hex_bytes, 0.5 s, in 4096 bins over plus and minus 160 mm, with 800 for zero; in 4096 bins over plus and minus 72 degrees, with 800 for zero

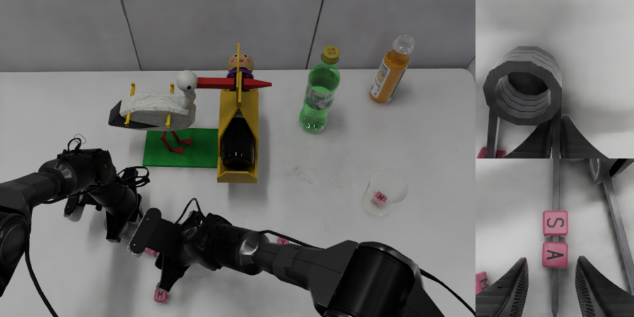R -131 831 233, -43 89 16, 36 1 93, 35. L -205 862 313, 17 98 -3, 14 1 99, 6. Camera 879, 0 89 46, 100 0 0

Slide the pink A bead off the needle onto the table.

8028068CD800800800A44800800800800800800FFF
